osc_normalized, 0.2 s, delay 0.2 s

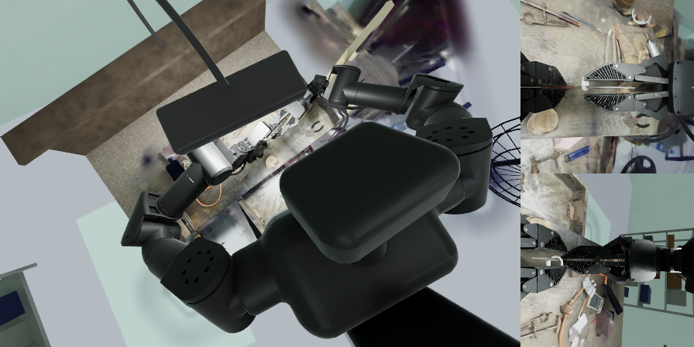R 307 -48 149, -29 89 -35, 95 31 0, 20. L 287 -3 127, 17 -52 -83, -95 -31 0, 4. Camera 129 91 854, 7 -4 -100, -44 -90 0

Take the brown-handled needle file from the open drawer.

[0.002, 0.000, 0.001, 0.000, 0.000, 0.000, 1.00, -0.033, 0.153, -0.093, 0.000, 0.000, 0.000, 1.00]
